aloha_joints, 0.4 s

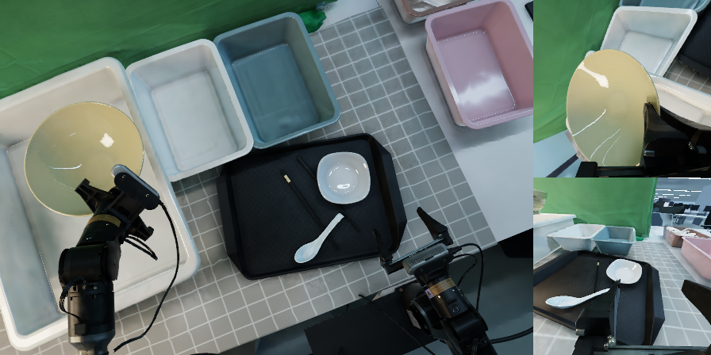R joints 6 -1 2 -6 21 2, 177 -284 132, 95 7 -32, 10 -99 7, 100. L joints -14 89 -85 4 52 47, 411 205 242, 58 -12 -81, -76 -45 -47, 5. Camera 217 0 982, 17 -7 -98, -34 -94 0
[-0.249, 1.548, -1.484, 0.070, 0.903, 0.814, 0.05, 0.100, -0.009, 0.030, -0.104, 0.364, 0.031, 1.00]

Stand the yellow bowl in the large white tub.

[-0.122, 1.667, -1.459, 0.091, 0.765, 0.776, 0.00, 0.100, -0.009, 0.030, -0.104, 0.364, 0.031, 1.00]
